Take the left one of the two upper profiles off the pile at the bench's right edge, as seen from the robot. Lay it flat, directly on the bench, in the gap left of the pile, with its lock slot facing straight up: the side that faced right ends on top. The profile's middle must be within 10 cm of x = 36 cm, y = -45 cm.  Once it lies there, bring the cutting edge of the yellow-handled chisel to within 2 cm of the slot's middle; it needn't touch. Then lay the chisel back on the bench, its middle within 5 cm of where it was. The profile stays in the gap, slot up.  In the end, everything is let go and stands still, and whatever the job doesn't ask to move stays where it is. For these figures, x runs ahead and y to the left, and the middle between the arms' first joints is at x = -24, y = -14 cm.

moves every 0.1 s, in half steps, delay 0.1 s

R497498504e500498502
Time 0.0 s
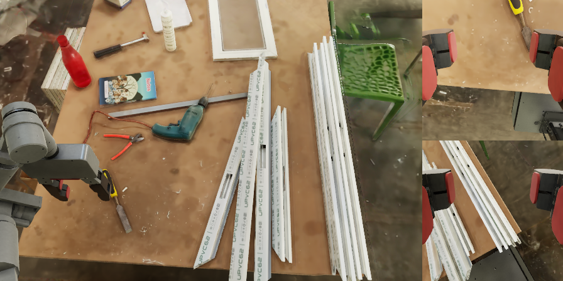C561 R637698307503581558577535447106e668650201 L404764349498600500600502496106e367701321

R485494514501500504500e499492506
R477490524500500510500e498482512
R469484537499500514500e494472521
R460480550497502516500e492460531
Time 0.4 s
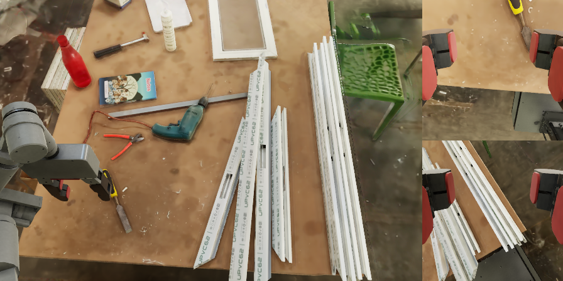C561 R635697310500582558574539445106e667647203 L404764349498600500600502496106e367701321

R454478561496504520500e490452541
R452478575498506522500e491452549
R449478588498508524500e489450561
R447482602495510526500e487446573
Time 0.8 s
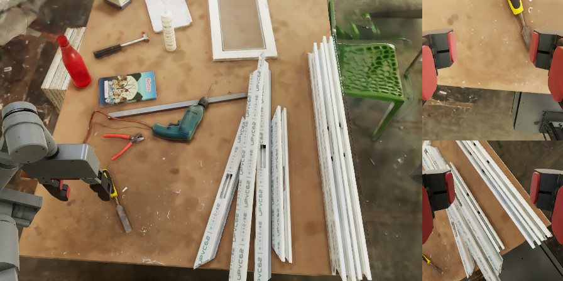C561 R627693325490583555565547440106e665637213 L404764349498600500600502496106e367701321

R448486617495512528500e484450585
R450496627495512530500e485458593
R451506635497514530500e486466601
R455516644495518528500e486476609
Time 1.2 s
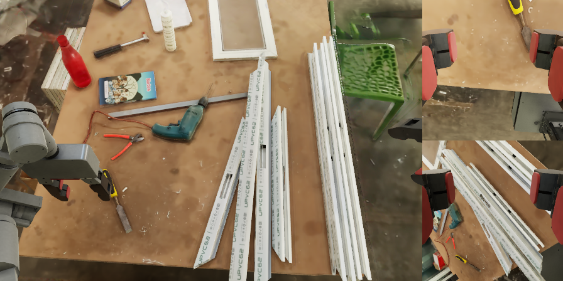C561 R617691350479582553548556433106e661627232 L404764349498600500600502496106e367701321

R460530649495518528500e484486619
R464544652495518528500e484498619
R472560651495520528500e482512621
R479574647495522526500e483524617
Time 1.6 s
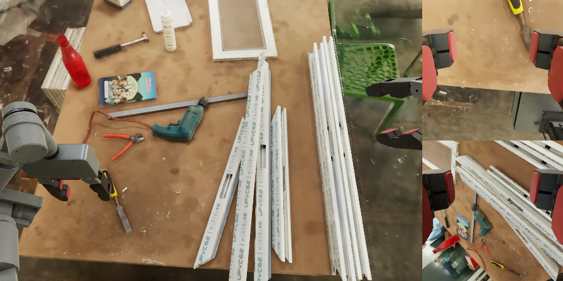C561 R610700383471579554525561425106e658625257 L404764349498600500600502496106e367701321

R485584640496524524500e483536613
R491596628494524521500e482546609
R495602617494522519500e484554601
R500610602497522518500e484560589
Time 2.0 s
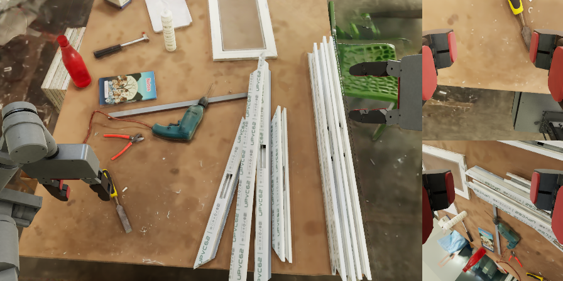C561 R608720411468577556501559419106e654633281 L404764349498600500600502496106e367701321

R504608588497520516500e486562575
R506602576496520513500e485562568
R509596561496518511500e486558554
R508584546498514510500e490550541
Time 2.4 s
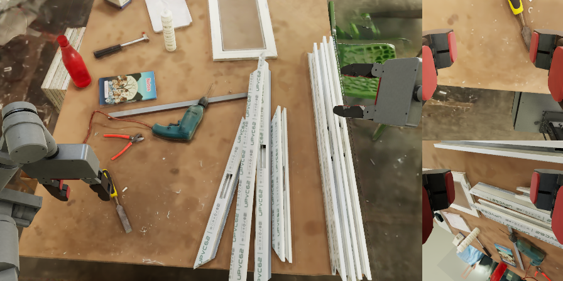C561 R610744429469575558482555419106e650646297 L404764349498600500600502496106e367701321

R508566536499512508500e493542529
R508546524499510506500e496530520
R504524513502506502500e499516508
R501504508e500504502
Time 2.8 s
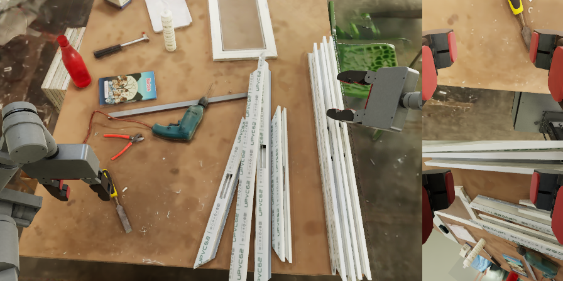C561 R612758435470575559473553419106e648654304 L404764349498600500600502496106e367701321

R499492506
R497492504
R499490504
R499490504
R497492504
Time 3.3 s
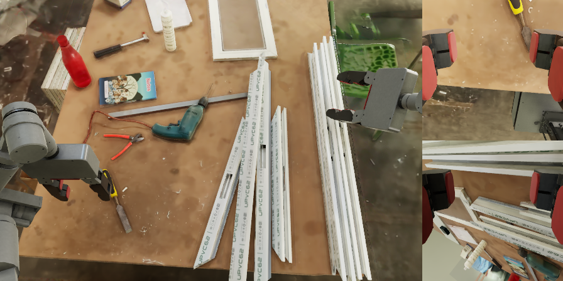C561 R612759435471575559473553420106e648655304 L404764349498600500600502496106e367701321

R500494502
R500496502
hold
hold
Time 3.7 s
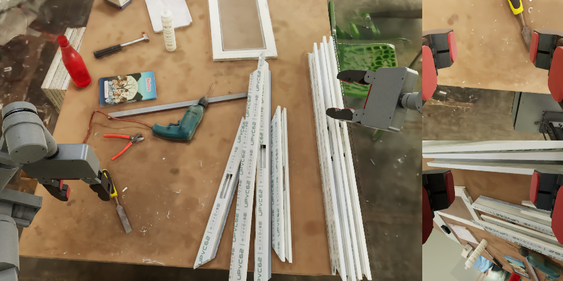C561 R611758436471575560473553420106e649655304 L404764349498600500600502496106e367701321

hold
R504506491500500510500
R507514483500500520500
R506512487499500514500
R508516487499500514500
R505518485500500520500
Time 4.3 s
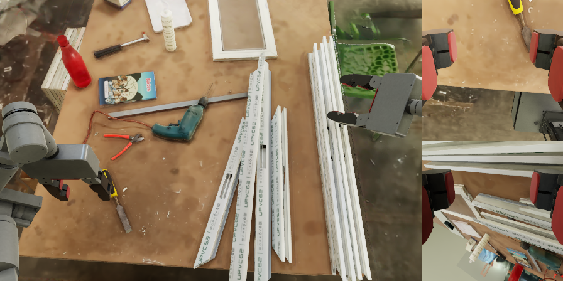C561 R612759434463571560467551420106e656660302 L404764349498600500600502496106e367701321

R506518487501500516500e518520493
R506518487501500516500e513520494
R503518484500502520500
R500516488499500514500
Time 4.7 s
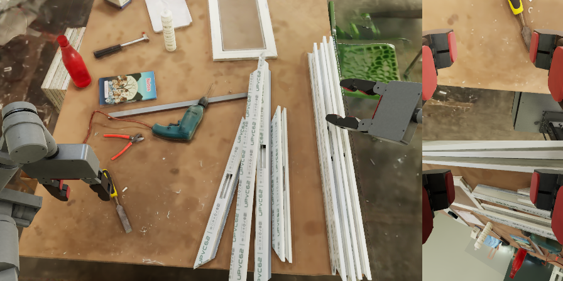C561 R612762431453564561461547421106e661666300 L404764349498600500600502496106e367701321

R503516484501500508500
R500518480501500508500
R501512486
R499512484
